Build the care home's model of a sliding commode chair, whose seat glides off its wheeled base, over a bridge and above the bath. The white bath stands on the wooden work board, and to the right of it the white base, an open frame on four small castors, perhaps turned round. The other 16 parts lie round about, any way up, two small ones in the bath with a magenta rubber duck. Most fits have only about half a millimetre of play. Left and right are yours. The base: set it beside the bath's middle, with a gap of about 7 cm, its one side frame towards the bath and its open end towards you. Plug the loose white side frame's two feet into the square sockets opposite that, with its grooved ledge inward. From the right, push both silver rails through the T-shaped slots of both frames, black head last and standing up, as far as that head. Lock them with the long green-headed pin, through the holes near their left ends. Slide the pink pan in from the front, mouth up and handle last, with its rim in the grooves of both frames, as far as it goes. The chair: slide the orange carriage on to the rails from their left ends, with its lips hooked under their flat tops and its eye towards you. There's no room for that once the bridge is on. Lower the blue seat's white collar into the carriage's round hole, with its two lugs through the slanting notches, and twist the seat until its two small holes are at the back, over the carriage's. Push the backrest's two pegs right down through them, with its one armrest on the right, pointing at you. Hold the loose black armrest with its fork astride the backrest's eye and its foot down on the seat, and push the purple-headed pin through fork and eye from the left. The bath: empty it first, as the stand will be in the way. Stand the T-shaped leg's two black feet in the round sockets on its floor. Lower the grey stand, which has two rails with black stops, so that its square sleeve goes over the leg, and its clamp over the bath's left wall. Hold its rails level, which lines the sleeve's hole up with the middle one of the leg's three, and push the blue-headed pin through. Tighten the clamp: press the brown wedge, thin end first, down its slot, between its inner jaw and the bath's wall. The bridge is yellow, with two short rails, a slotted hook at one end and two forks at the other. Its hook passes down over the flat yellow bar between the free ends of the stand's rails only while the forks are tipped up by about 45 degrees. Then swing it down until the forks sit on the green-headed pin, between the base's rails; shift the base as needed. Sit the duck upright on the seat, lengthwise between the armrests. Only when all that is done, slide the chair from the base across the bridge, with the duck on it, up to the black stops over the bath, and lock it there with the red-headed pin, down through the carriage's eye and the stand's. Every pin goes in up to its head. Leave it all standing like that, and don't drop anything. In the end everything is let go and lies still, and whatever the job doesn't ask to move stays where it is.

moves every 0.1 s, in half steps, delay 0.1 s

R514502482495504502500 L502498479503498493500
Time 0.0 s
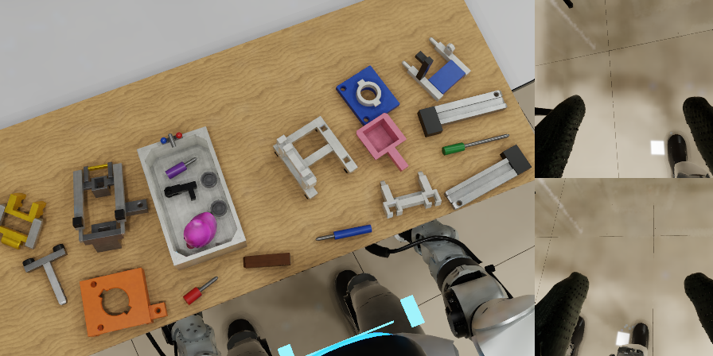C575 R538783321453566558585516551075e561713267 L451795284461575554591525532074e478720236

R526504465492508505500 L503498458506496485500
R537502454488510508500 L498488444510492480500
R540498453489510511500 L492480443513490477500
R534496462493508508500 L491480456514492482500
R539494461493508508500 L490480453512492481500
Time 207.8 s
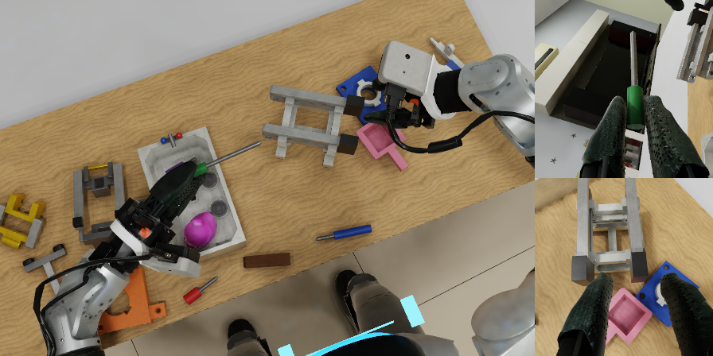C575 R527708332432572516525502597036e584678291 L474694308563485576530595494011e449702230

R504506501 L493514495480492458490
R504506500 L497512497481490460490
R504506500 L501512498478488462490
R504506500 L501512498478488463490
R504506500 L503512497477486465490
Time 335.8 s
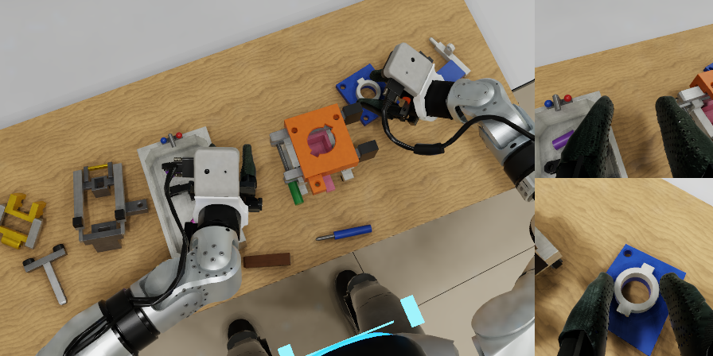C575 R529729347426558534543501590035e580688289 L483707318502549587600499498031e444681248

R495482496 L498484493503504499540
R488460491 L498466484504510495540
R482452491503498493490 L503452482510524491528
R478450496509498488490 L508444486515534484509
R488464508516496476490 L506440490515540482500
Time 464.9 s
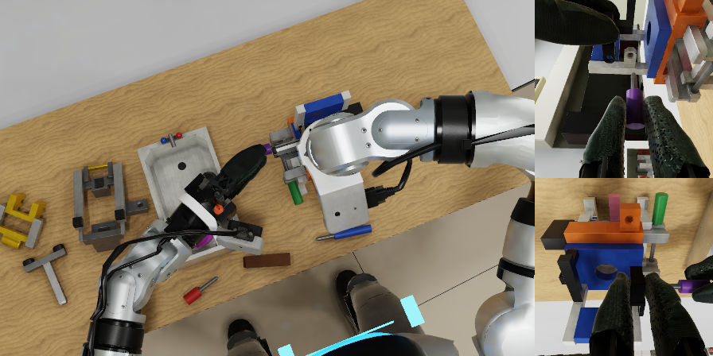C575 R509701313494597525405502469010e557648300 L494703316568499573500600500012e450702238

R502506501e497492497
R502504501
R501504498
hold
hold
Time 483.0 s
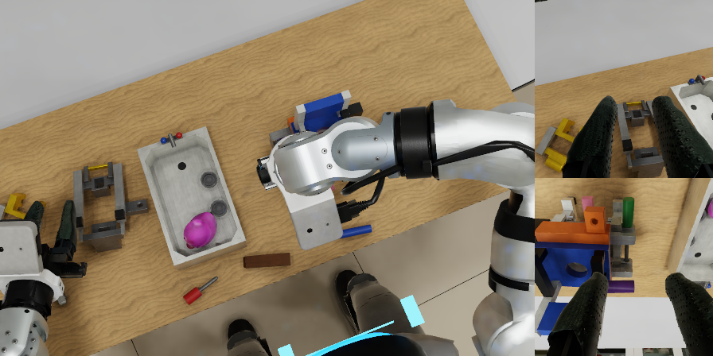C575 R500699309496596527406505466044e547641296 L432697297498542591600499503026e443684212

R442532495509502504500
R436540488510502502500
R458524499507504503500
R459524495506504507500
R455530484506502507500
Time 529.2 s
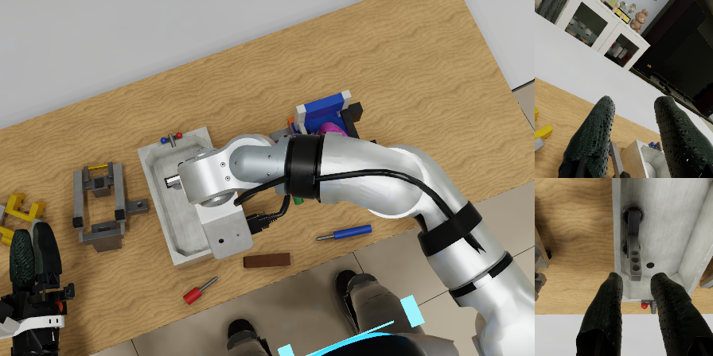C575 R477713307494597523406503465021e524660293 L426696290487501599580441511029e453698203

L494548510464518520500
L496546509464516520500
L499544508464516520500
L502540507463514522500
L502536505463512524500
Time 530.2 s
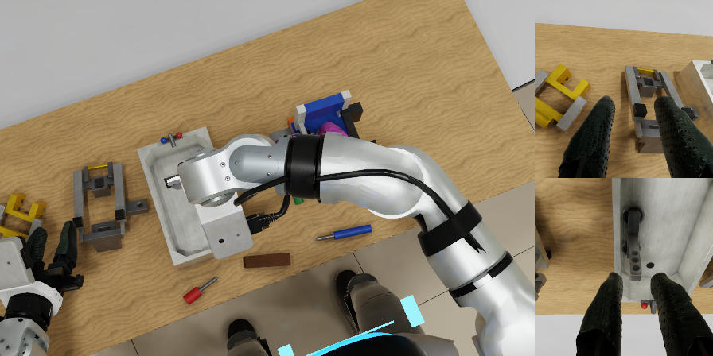C575 R477713307494597523406503465021e524660293 L428714293498554584597480515029e443682211

L514518497464498520500
L508514495473498515500
L508520490477498508500
L504516495484498507500
L504510500489498506500
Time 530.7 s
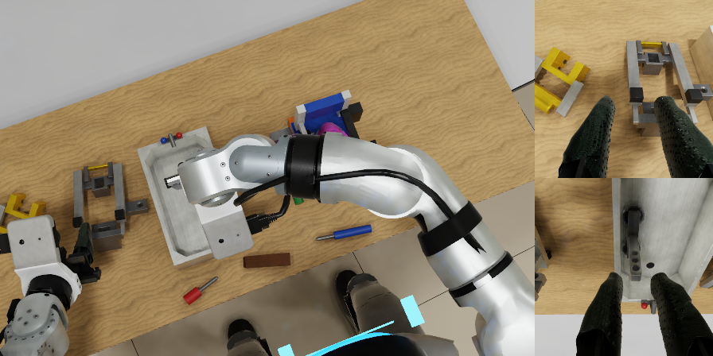C575 R477713307494597523406503465021e524660293 L431717293491569571599496517029e441678216

L506512502489498506500
L502504501494498504500
hold
L496496500
L492490503
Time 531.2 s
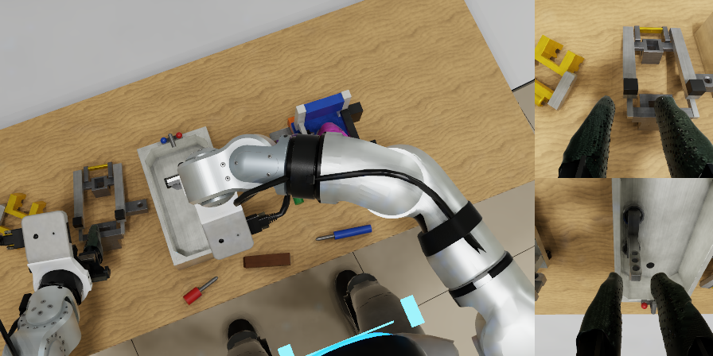C575 R477713307494597523406503465021e524660293 L433721293490574567599499517029e441680218

L492490503
L494488504
L494488504
L494488504
L494488504
L494488504
L494488504
L494488504
L494490504
L495492502
L495494502
L495494502
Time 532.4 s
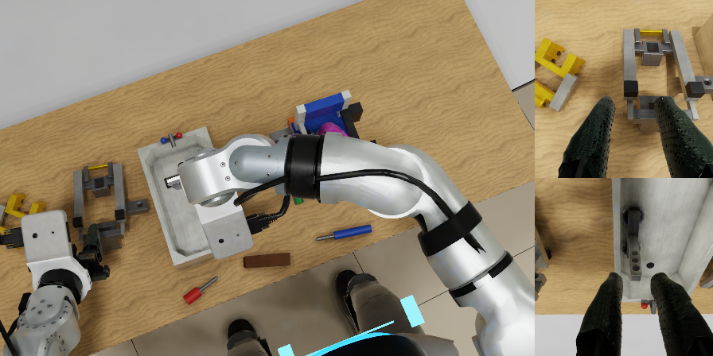C575 R477713307494597523406503465021e524660293 L433720293489573567599499517029e441680218

L496496500
L496498500
L496498500
L496498500
hold
L494510510
L493518519501498503500
L492520516
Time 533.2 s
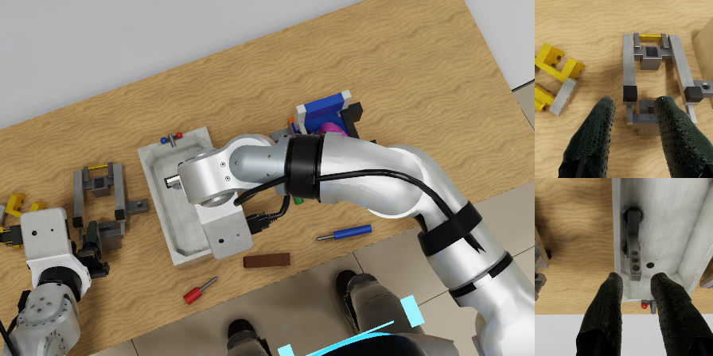C575 R477713307494597523406503465021e524660293 L433720295489572568599499517029e441681219

L493520508
L492518510
L494518510
L494516510
L495512507
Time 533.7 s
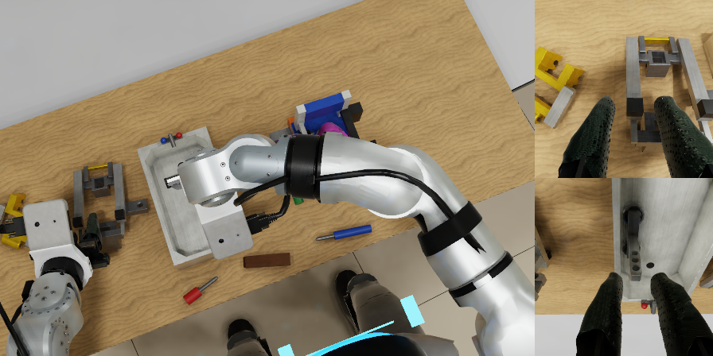C575 R477713307494597523406503465021e524660293 L431723298488573568598500518029e441684222

L497510507
L497510507
L498508510
L496508509
L498506506
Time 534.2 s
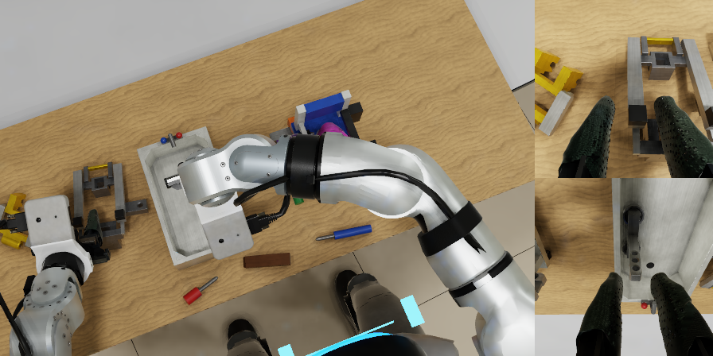C575 R477713307494597523406503465021e524660293 L431725299487573568598500518029e441686224

L499504502
hold
hold
L501502503500500500470
L501502503500500500470
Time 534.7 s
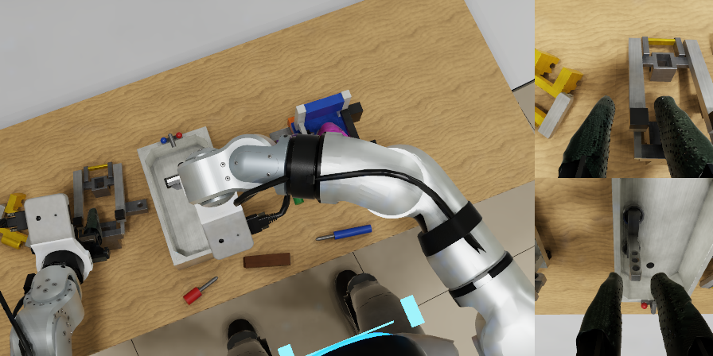C575 R477713307494597523406503465021e524660293 L431726300487573567598500518023e441686225

L500502500500500500484
L500500500500500500489
L500500500500500500489
L500502500500500500489
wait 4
R506482500499500504513 L502482505
R511466498496500509513 L506464511503502499490
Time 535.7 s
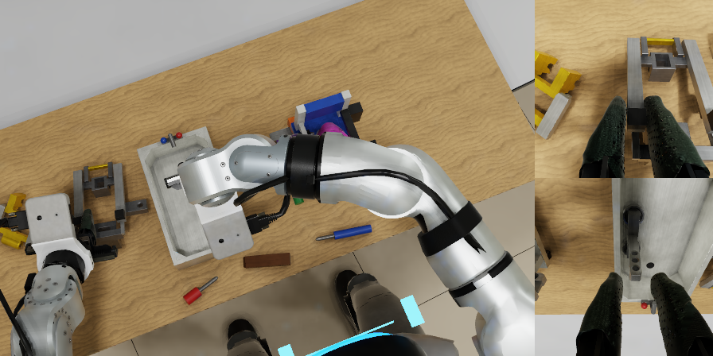C575 R477713308494597523406502465024e526659294 L431726300487573567598500518012e441686225

R517456496489502522507 L528448517510510487490
R520458493483502532500 L543438521519518478490
R523462492481502538500 L557434524525522475490
R525466486482500536500 L575434529526524472490
R517474485485498528500 L581442529525524473490
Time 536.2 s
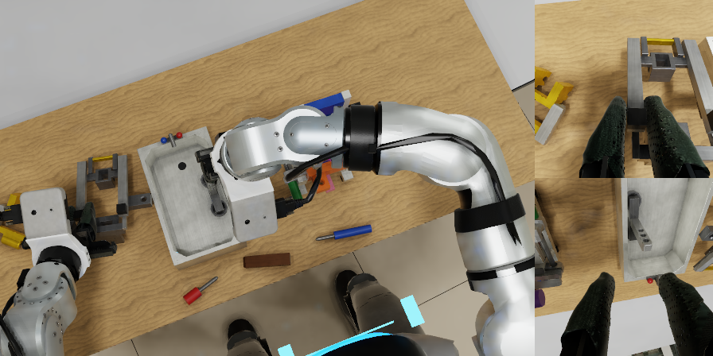C575 R482704310476596516406482470033e539655300 L436718302499570572599490511012e441684225

R516474487485498527500 L564450523521516480490
R520472493485500528500 L567450522522516481490
R524470499487502527500 L570452523521518480490
R520472493487498529500 L571452521522518481490
R522470493486498531500 L576454521523518479490
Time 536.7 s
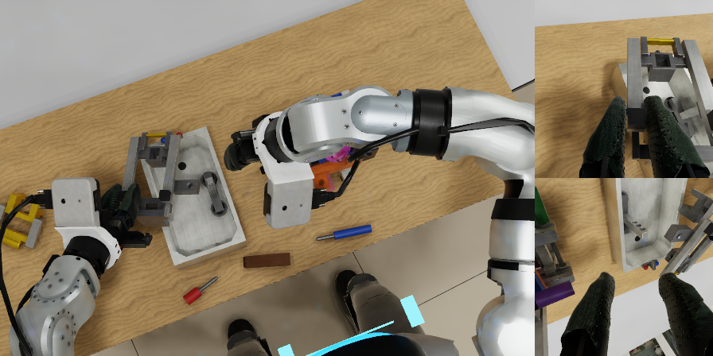C575 R488698310457590508412460476033e554655302 L452710306520558579596474495012e441686226

R522472493485498527500 L570454519522516481490
R521470495487500529500 L570456519521516480490
R517472494487500529500 L565462515521516480490
R517476494487498527500 L563462516521516480490
R507482492491496518500 L541470510516510487490
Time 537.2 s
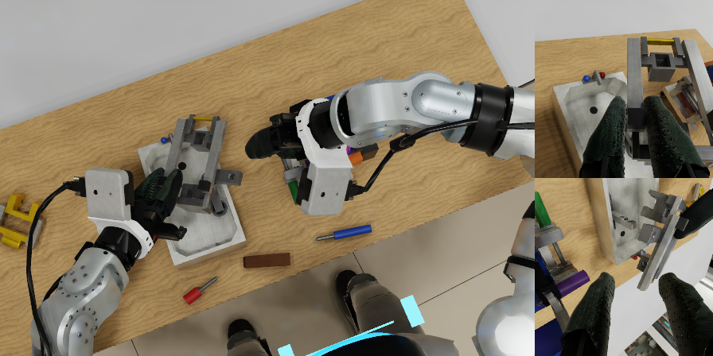C575 R493692312440580502421441482033e566656301 L466704310536544582591463480012e442691228

R507484494491498518500 L533474509514510491490
R508486497490500520500 L534476507515512489490
R510486497490502520500 L536478507516512487490e513528511
R507486494491500518500 L530482505513510488490e513526510
R504488495492498514500 L524480505512508492490
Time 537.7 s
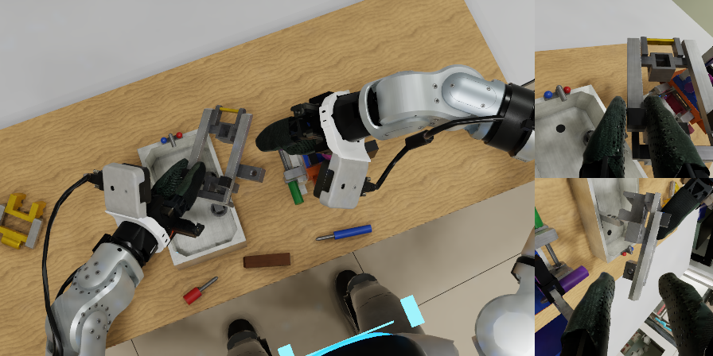C575 R496690312430571498430430487033e572658299 L473702311545534582585457471012e444695230

R504492495494498510500 L514482503510506495490
R501492496492500514500 L518482503514510491490
R504492501491502518500 L521480502518514486490
R504490501489502522500 L522480504519514484490
R503490499491502518500 L516484504516510487490
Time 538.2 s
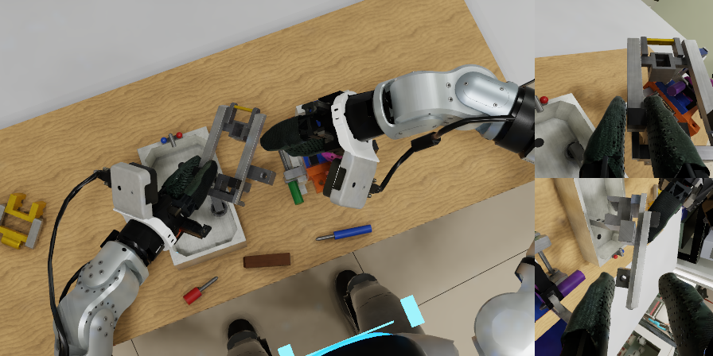C575 R496688311423564494437423491033e575659298 L477700312553524581580454462012e446698231

R500492500496502511500 L512488502510508491490
R500496500 L508490501506504496490
R499498497 L506490500
L508488501
L508488501
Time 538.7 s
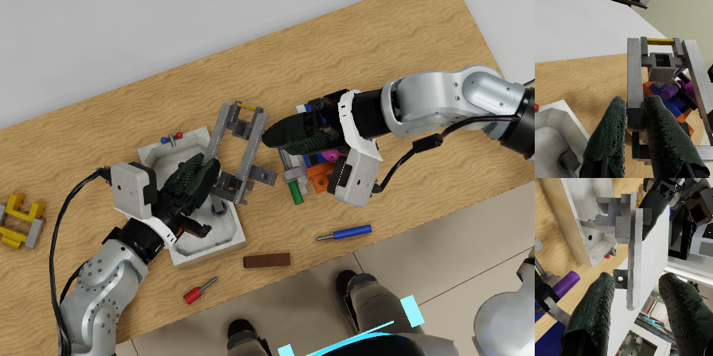C575 R496687312419559494442419493033e576660297 L477700312555519581578453458012e447699231

L506488500
L509488499505504498490
L509488499505504498490
L508488501
L506488500
L506488500
L506488500
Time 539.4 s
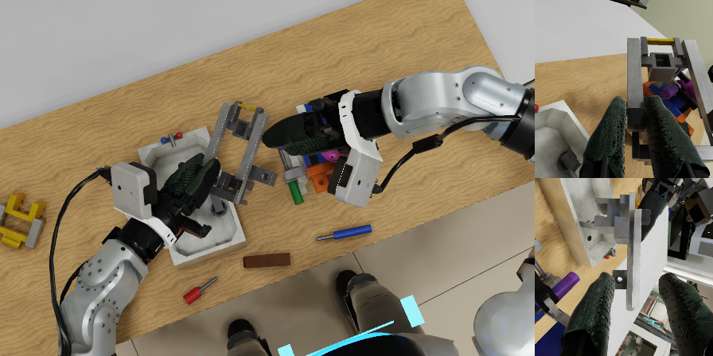C575 R496687312419558493442419494033e576660297 L478700312556519581577453458012e447700231

L506488500
R486506497499500502500 L506488500
R474510494499500504500 L506488500
R472510495 L506488500
R479512498 L506488500
R483514500 L506492500
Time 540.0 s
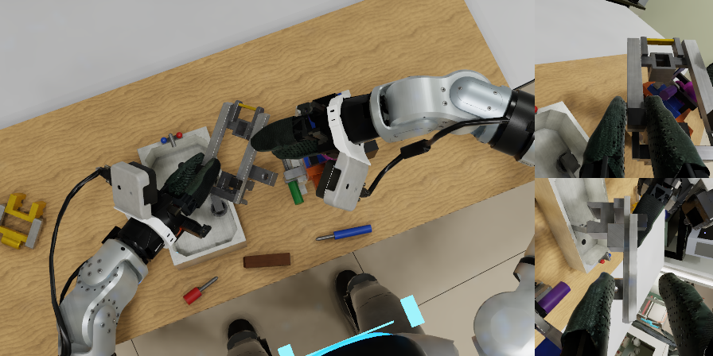C575 R493688311418557493444417494033e574661298 L478699312556518581577453457012e447700231

R483512500 L506494500
R486512499 L504494500
R489510500 L504496500
R491508501 L504496500
R490508498 L504496500
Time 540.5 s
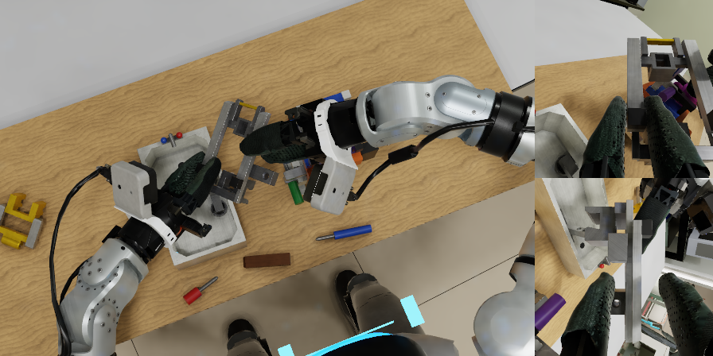C575 R490690310418557493444418494033e572662300 L478699312556518581577453457012e447699231

R489508500 L504496500
R489508502 L504496500
R493506502 L503496499
R497502503 L503496499
hold
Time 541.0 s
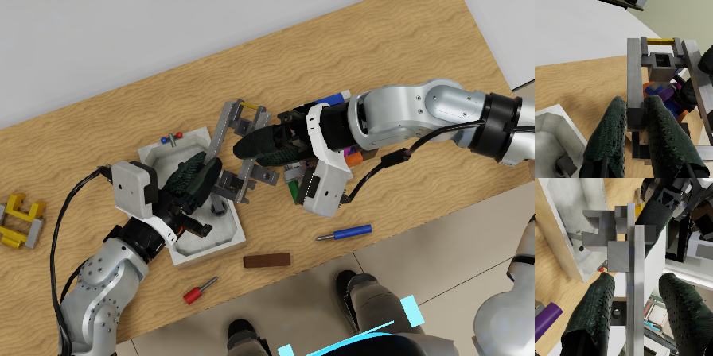C575 R488692310418557492444418494033e570663300 L478699312557517580577453456012e447700231

hold
hold
hold
R499500502500500500467
R497500501500500500467
R498500499500500500481
